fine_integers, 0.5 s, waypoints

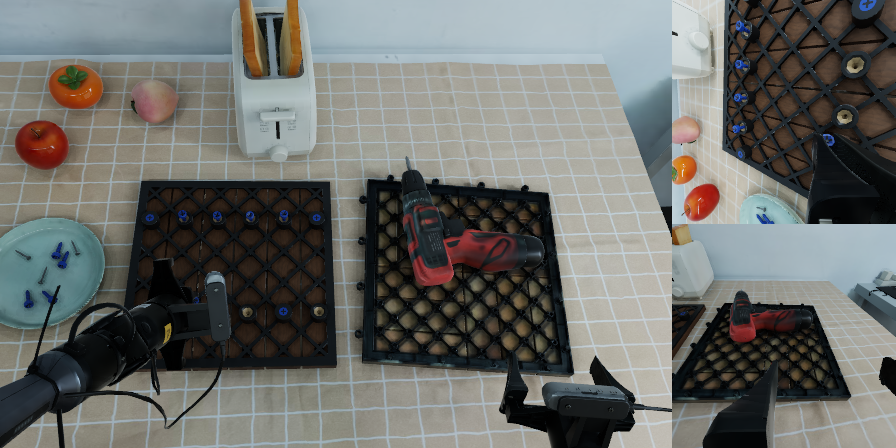R 168 -331 135, 91 -15 -38, -14 -99 6, 100. L 304 146 63, 53 -20 -82, -84 -8 -53, 12. Camera -3 13 863, 47 -9 -88, -7 -100 7
16756,-33087,13548,25076,-1288,16740,9980,30418,14584,6309,-19874,19547,-8019,1150

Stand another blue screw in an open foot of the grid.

16762,-33098,13575,25061,-1279,16745,9980,29033,-1102,9496,-26547,17922,-15909,926
